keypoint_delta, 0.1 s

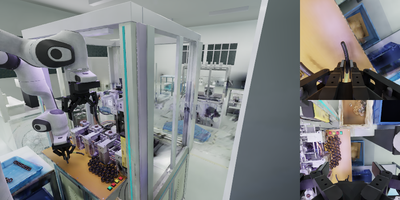R -293 245 573, -2 100 0, -58 -1 -81, 85. L -548 629 784, -3 100 6, -91 0 -42, 9. Camera 897, 0 29 96, 100 0 0

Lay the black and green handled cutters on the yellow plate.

L524518470506499503489499498
